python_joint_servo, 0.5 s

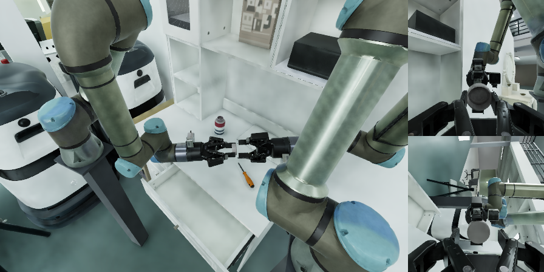R joints 77 -68 138 -85 -34 -77, 244 -135 320, -35 92 -14, -5 13 99, 71. L joints 0 -52 137 -94 68 4, 233 -109 313, 36 -92 14, -93 -36 0, 44. Camera -261 -226 870, 65 31 -70, 43 -90 0
right.servo_j([1.352, -1.193, 2.407, -1.480, -0.598, -1.345])
right.gripper.move(0.071)
left.servo_j([-0.004, -0.915, 2.394, -1.633, 1.192, 0.065])
left.gripper.move(0.044)

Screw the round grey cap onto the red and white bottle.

right.servo_j([1.368, -1.191, 2.413, -1.494, -0.583, -1.337])
right.gripper.move(0.070)
left.gripper.move(0.004)
